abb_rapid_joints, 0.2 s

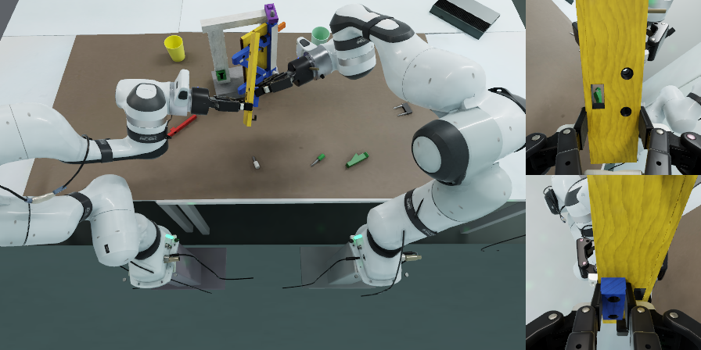R joints 13 -4 7 -128 82 89 -82, 346 14 323, -44 89 -10, 69 26 -68, 22. L joints -76 -46 34 -158 -79 153 70, 320 46 292, 8 -96 -26, -68 -24 69, 53. Camera -226 3 1034, 40 0 -92, -1 -100 0
T_ROB_R: MoveAbsJ [12.8,-4.4,6.9,-127.9,82.1,88.7,-81.5], vmax, fine, tool0;
T_ROB_R: g_MoveTo 22.1;
T_ROB_L: MoveAbsJ [-76.2,-46.1,34.0,-157.7,-79.3,152.7,69.9], vmax, fine, tool0;
T_ROB_L: g_MoveTo 52.5;

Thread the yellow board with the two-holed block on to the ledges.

T_ROB_R: g_MoveTo 0.0;
T_ROB_L: g_MoveTo 12.4;
